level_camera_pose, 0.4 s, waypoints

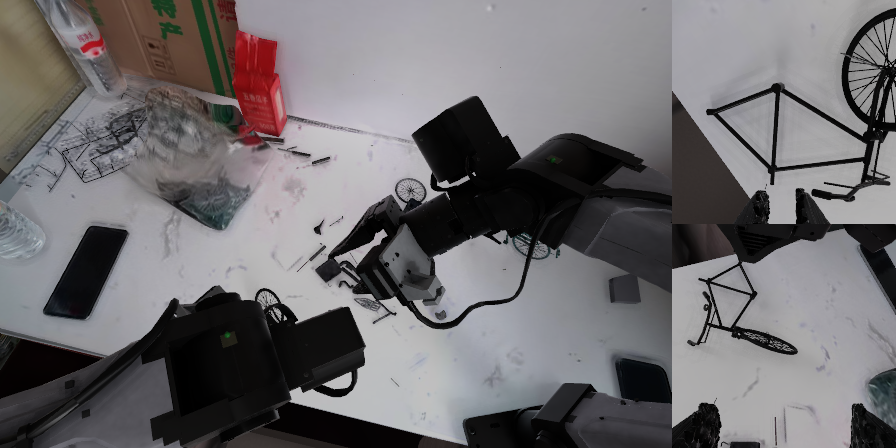R 45 385 154, -75 64 -20, -60 -51 62, 54. L -76 481 63, -14 97 22, 70 -6 71, 13. Camera 576, 6 87 49, 100 -7 0
R511596288425564480440449562054 L481620266486597522570494571013

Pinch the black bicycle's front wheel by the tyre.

R511596288425563480440449562054 L481619265486597522570494571014
